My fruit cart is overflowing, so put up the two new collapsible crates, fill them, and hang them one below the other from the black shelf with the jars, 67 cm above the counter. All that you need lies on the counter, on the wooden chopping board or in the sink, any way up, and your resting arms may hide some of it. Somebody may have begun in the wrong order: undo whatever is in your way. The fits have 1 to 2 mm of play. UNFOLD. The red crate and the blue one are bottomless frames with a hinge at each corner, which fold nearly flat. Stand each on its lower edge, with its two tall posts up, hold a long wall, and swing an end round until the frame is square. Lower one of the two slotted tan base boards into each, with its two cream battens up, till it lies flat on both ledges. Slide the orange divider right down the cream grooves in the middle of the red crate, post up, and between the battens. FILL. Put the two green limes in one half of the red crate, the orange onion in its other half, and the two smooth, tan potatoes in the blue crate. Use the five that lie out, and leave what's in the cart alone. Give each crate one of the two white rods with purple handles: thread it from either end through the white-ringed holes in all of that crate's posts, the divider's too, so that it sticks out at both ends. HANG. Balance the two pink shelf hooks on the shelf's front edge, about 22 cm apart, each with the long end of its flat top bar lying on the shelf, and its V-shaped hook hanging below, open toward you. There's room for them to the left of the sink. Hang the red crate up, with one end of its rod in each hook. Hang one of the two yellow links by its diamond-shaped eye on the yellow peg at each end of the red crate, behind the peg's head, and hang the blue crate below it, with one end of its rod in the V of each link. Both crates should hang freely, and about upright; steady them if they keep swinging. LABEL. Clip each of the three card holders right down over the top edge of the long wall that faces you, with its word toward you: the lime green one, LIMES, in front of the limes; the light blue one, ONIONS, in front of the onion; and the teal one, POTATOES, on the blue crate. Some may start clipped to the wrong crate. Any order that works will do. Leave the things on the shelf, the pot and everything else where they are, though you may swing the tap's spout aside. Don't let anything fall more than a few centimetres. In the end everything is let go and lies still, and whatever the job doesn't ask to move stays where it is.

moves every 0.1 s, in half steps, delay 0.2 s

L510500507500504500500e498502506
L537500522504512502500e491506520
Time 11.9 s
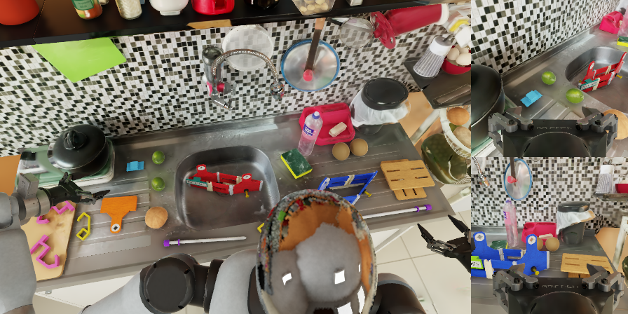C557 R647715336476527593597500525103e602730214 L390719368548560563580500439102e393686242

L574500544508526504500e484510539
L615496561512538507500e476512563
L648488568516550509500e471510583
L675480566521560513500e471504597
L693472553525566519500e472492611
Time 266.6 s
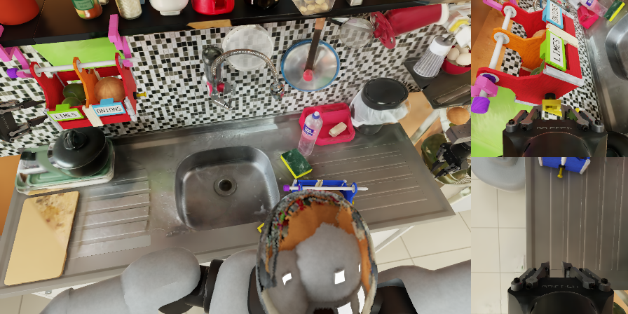C557 R658710368500600501483499599020e646614282 L383641379550539577509586450032e388648249

hold
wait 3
L500500500500500500518
L500500500500500500518
L500500500500500500514
hold
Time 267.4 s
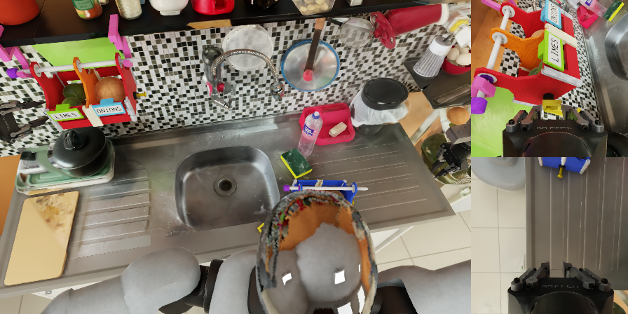C557 R658710368500600501483499599020e646614282 L383642379550540577509586450040e388648249

hold
hold
hold
R475496477500496502500 L487490479
R451490451502492504500 L474478458
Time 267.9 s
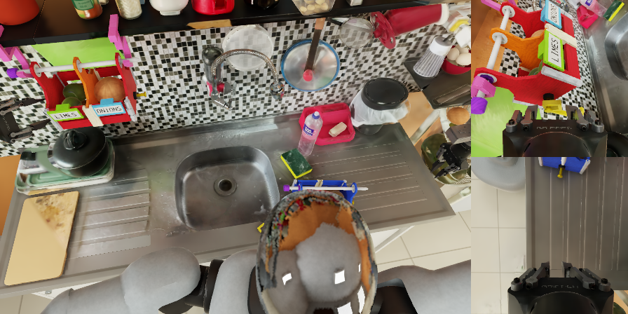C557 R658710368500600501483499599020e646613281 L383642379550540577509586450049e388648249

R413496443502484506530 L463466448
R385506445502480508530e477464451 L461466448
R366516452501480510522e468456470 L476478469
R370520453500480508507 L489488489
R368528459498480508500
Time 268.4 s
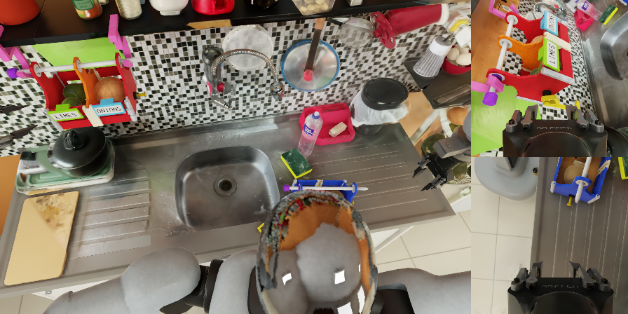C557 R639710359495600503473496596046e645610272 L377637369550540577509586450049e389648247

R364530464497480510500
R366534466495480510500
R368538465493480510500e480482539
R368540465493482510500e475480553
R370544465493482510500 Le504490494
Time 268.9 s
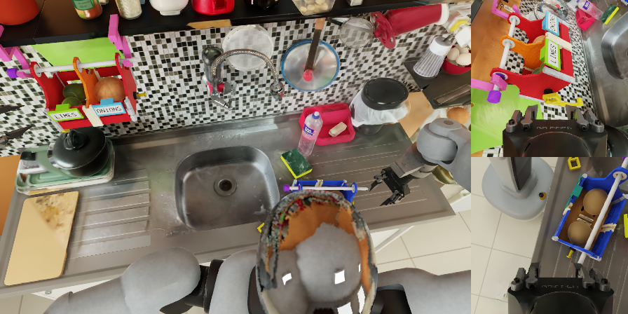C557 R606717350486599499458495591050e641606273 L376637368549540577509586450049e389648247

R372548465491482510500 Le504490494
R374550467489482509500 L496504500
R373552471490482507500
R375554473488484507500
R379558481488484507500
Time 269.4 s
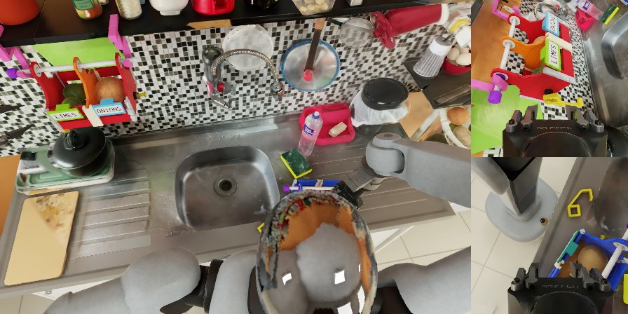C557 R573728343478597491446495584050e633603292 L376636368550540577509586450049e390647246

R382560493488486507500
R407552509490490507500
R435542520494492506500
R467522518
R488506507
